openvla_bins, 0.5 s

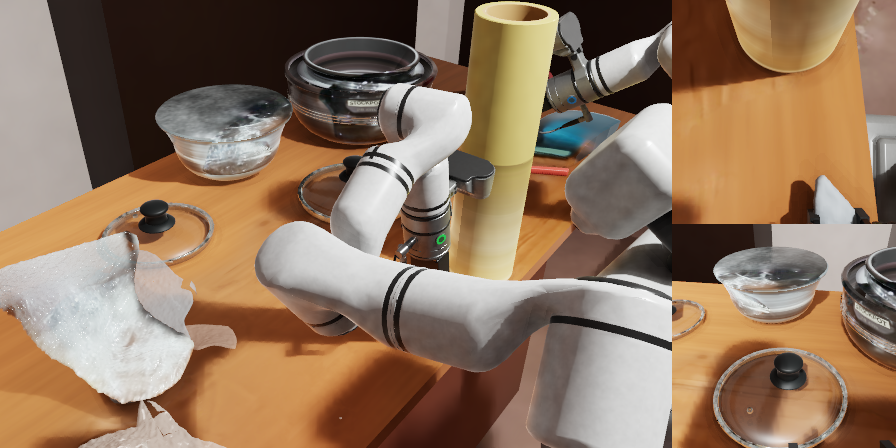R 235 -158 1091, -72 28 63, 46 -49 74, 62. L 133 129 891, 14 73 67, 75 36 -55, 30. Camera 630, 0 -83 -55

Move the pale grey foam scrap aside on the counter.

128 128 128 128 128 128 255 132 138 133 128 129 129 81
